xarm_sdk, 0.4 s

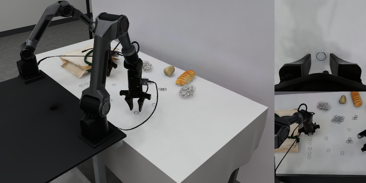R 265 -216 35, 2 -4 -100, -49 87 -5, 36. L 381 183 18, 0 7 -100, -28 96 7, 21. Camera -383 -967 727, 56 64 -52, 75 -66 0
right.set_servo_cartesian([264.8, -216.0, 34.7, -177.4, -0.2, -150.6])
right.set_gripper_position(305)
left.set_servo_cartesian([381.0, 183.4, 18.0, 175.9, 1.4, -163.7])
left.set_gripper_position(182)

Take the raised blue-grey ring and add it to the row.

right.set_servo_cartesian([264.6, -216.1, 34.5, -177.4, -0.2, -150.6])
right.set_gripper_position(317)
left.set_servo_cartesian([379.4, 183.2, 17.1, 175.5, 1.1, -163.7])
left.set_gripper_position(120)
